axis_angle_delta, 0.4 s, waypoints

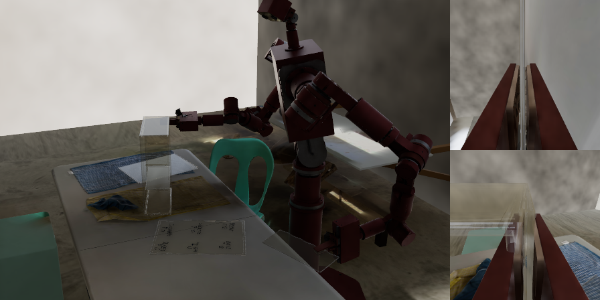R 581 -148 303, 100 10 -1, 10 -100 0, 3. L 25 476 79, 89 44 -14, -11 -10 -99, 2. Base. Head 22 60. Camera 295 1954 951, 2 -94 -34, -100 -2 0

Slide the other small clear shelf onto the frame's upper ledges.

right position: 0.0 0.0 0.0; rotation: 0.30 -0.56 0.77 0.1; gripper: 0.0
left position: 2.4 -0.1 4.4; rotation: 0.32 0.90 -0.29 0.3; gripper: 0.0
base: 0.0 0.0 0.0
